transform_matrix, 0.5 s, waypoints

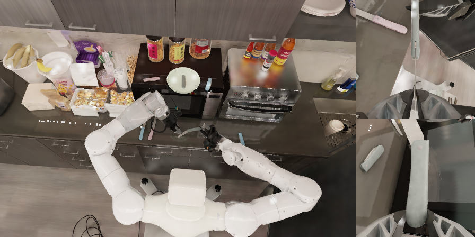R 466 -69 164, 68 62 -39, 41 13 90, 18. L 427 42 165, -18 -57 -80, -85 -32 42, 1. Camera -84 34 1216, 50 3 -87, 10 -100 2
right matrix: -0.613 0.407 0.677 0.466 0.773 0.128 0.622 -0.069 0.166 0.904 -0.393 0.164; gripper: 0.018
left matrix: 0.495 -0.850 -0.182 0.427 -0.756 -0.318 -0.572 0.042 0.429 0.421 -0.799 0.165; gripper: 0.001

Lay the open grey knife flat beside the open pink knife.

right matrix: -0.684 0.322 0.654 0.472 0.729 0.321 0.605 -0.065 -0.016 0.891 -0.454 0.179; gripper: 0.000
left matrix: 0.476 -0.850 -0.224 0.430 -0.809 -0.323 -0.492 0.043 0.345 0.416 -0.841 0.169; gripper: 0.000
